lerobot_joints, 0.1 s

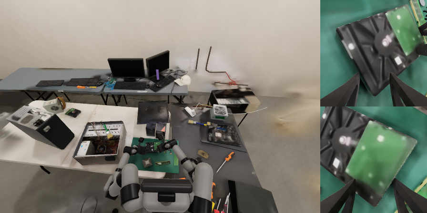R joints -6 6 -30 -90 17 65 -11, 449 43 28, 21 48 -85, 55 -78 -31, 51. L joints 8 36 -4 -109 29 56 -30, 433 168 31, 34 -58 -75, -41 -80 43, 41. Camera -115 14 1223, 68 2 -73, 1 -100 -2
{"right_j1.pos": -6.2, "right_j2.pos": 6.0, "right_j3.pos": -30.0, "right_j4.pos": -90.4, "right_j5.pos": 16.8, "right_j6.pos": 64.9, "right_j7.pos": -11.0, "right_grip.pos": 57, "left_j1.pos": 7.9, "left_j2.pos": 35.7, "left_j3.pos": -4.4, "left_j4.pos": -108.6, "left_j5.pos": 29.4, "left_j6.pos": 55.9, "left_j7.pos": -30.0, "left_grip.pos": 46}

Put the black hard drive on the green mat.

{"right_j1.pos": -6.6, "right_j2.pos": 7.9, "right_j3.pos": -30.2, "right_j4.pos": -91.0, "right_j5.pos": 18.2, "right_j6.pos": 62.6, "right_j7.pos": -16.0, "right_grip.pos": 55, "left_j1.pos": 8.1, "left_j2.pos": 35.9, "left_j3.pos": -4.6, "left_j4.pos": -108.8, "left_j5.pos": 30.0, "left_j6.pos": 55.4, "left_j7.pos": -31.4, "left_grip.pos": 44}
